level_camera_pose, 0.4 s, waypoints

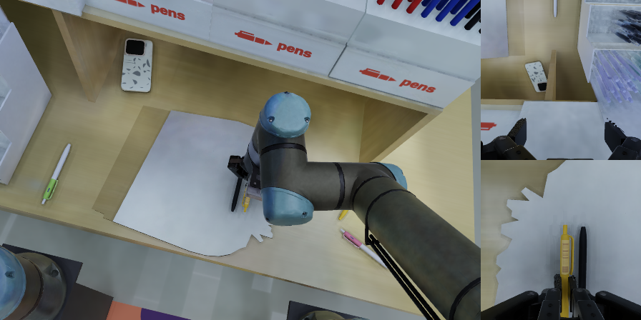R 149 823 294, 0 100 0, -98 0 22, 9. L -276 443 437, 10 88 47, -98 0 21, 87. Camera 866, 14 91 38, 99 -15 0
R537706324500600500402500522009 L431611359510588547402500521087

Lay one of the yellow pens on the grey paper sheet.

R537711323500600500402500522000 L431611359510588547402500521088
